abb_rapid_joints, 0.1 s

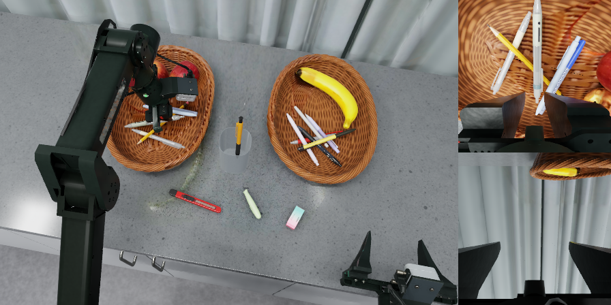R joints 0 3 1 -2 4 1, 245 -257 174, 100 -5 -6, 5 100 0, 84. L joints -1 148 143 -81 11 74, 509 210 62, 7 -22 -97, 97 26 1, 26. Camera 93 10 775, 42 5 -90, 14 -99 1
T_ROB_R: MoveAbsJ [0.1,2.8,1.3,-1.5,3.7,0.6], vmax, fine, tool0;
T_ROB_R: g_MoveTo 83.8;
T_ROB_L: MoveAbsJ [-0.8,148.0,143.4,-81.5,11.1,74.0], vmax, fine, tool0;
T_ROB_L: g_MoveTo 26.1;

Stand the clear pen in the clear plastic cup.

T_ROB_L: MoveAbsJ [-0.9,149.1,145.0,-82.4,10.9,73.8], vmax, fine, tool0;
T_ROB_L: g_MoveTo 26.7;
